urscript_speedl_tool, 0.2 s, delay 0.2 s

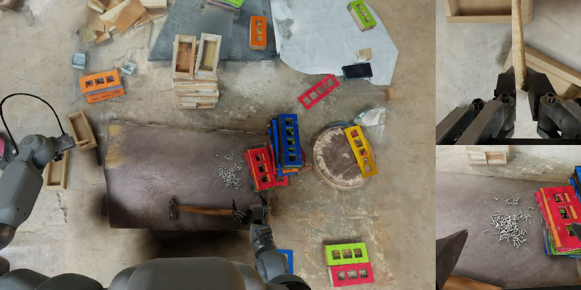R 208 1189 179, -14 57 81, 98 -1 18, 101. L -524 1253 372, -15 94 30, 40 34 -85, 11. Camera 1387, 8 95 31, 100 -8 0

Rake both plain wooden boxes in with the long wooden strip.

speedl(in_tool([0.000, 0.000, 0.000, 0.00, 0.00, 0.00]), a=5) # right
rq_move(0) # right
speedl(in_tool([-0.001, -0.019, -0.040, -0.01, 0.00, 0.00]), a=5) # left
rq_move(255) # left
